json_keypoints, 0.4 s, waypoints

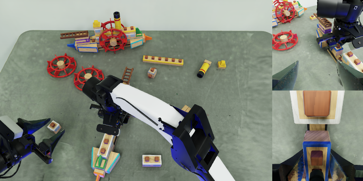R 338 64 42, 17 -4 -99, 24 97 0, 31. L 234 230 181, 74 -54 -40, -59 -81 1, 59. Camera -7 -8 715, 57 0 -82, 1 -100 0
{"right": {"points": [318.0, 68.5, 160.0, 331.9, 38.6, 41.8, 344.3, 88.5, 41.8]}, "left": {"points": [145.7, 294.6, 228.9, 211.0, 197.6, 180.9, 257.6, 261.6, 180.3]}}

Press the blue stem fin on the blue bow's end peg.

{"right": {"points": [318.1, 68.6, 155.4, 336.0, 53.0, 37.3, 340.8, 72.4, 37.2]}, "left": {"points": [145.7, 294.7, 228.7, 210.7, 197.4, 180.6, 257.9, 262.2, 180.1]}}
